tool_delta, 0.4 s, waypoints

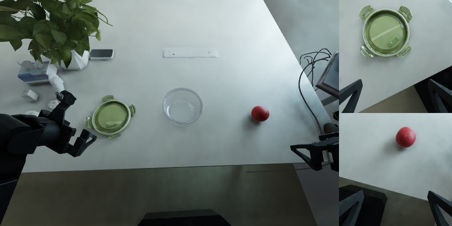R 412 404 99, -13 89 44, 96 0 29, 99. L -263 413 134, 16 93 34, 90 0 -43, 100. Base. Camera 576, 1 90 43, 100 -2 0

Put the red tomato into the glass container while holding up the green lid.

R500500500 L500500500500500500499 B519503500
